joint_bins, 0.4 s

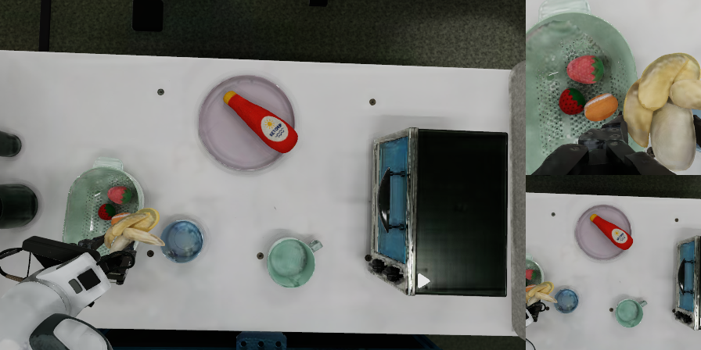R joints 8 -4 35 -145 -11 149 66, 384 319 211, 22 -4 -98, -22 -98 -1, 51. Camera 504 28 935, 4 -2 -100, 2 -100 3

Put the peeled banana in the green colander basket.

131 134 129 129 110 139 90 34
